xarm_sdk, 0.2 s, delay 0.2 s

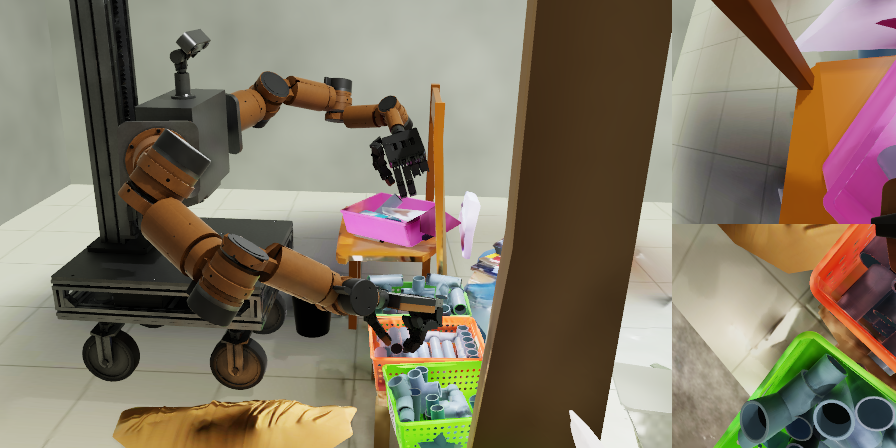R 570 -371 116, -15 -15 -98, -98 -6 16, 27, tips -96 -77 146, -99 -117 147, -64 -119 142, -37 -90 43, -19 -109 35. L 548 310 331, -1 37 -93, 77 -59 -24, 63, tips -96 72 151, -112 137 155, -87 154 152, -37 90 43, -18 109 35. Camera 568 -1835 973, -10 93 -34, 99 11 0
right.set_servo_cartesian([569.5, -371.1, 115.8, 170.4, -7.8, -85.1])
right.set_gripper_position(155)
right.move_thumb(-96.3, -76.6, 146.4)
right.move_index(-98.6, -116.7, 146.5)
right.move_middle(-63.5, -119.0, 142.3)
right.move_ring(-37.3, -90.4, 42.7)
right.move_little(-18.8, -109.0, 35.1)
left.set_servo_cartesian([548.4, 310.1, 330.9, -165.3, -16.5, 48.2])
left.set_gripper_position(353)
left.move_thumb(-95.9, 71.5, 151.3)
left.move_index(-112.4, 137.4, 155.2)
left.move_middle(-87.0, 154.0, 151.8)
left.move_ring(-36.5, 90.2, 42.9)
left.move_little(-18.4, 109.1, 35.0)

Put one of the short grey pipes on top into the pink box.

right.set_servo_cartesian([574.2, -370.7, 140.0, 170.5, -7.7, -85.2])
right.set_gripper_position(148)
right.move_index(-98.7, -116.9, 146.6)
right.move_middle(-63.5, -119.1, 142.3)
right.move_ring(-37.5, -90.5, 42.3)
right.move_little(-18.8, -109.1, 35.2)
left.set_servo_cartesian([548.4, 310.0, 331.0, -165.3, -16.5, 48.2])
left.set_gripper_position(348)
left.move_index(-112.9, 138.1, 155.4)
left.move_middle(-87.4, 154.5, 151.8)
left.move_ring(-36.6, 90.3, 43.0)
left.move_little(-18.4, 109.2, 35.2)
